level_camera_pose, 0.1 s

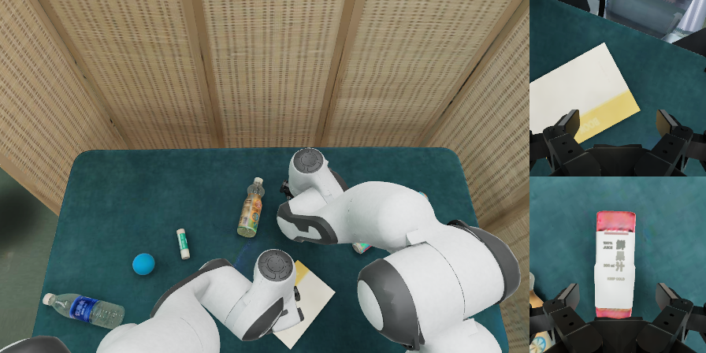R 112 1063 458, 5 99 11, 89 0 -45, 85. L 12 1040 137, -1 99 -12, -94 -5 -34, 85. Camera 1158, -1 89 46, 100 1 0
R528766364505599511589500455085 L503760284499599488406495466085

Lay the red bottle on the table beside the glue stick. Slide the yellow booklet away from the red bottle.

R528774367506599511588500453085 L510767277500599485405495470085
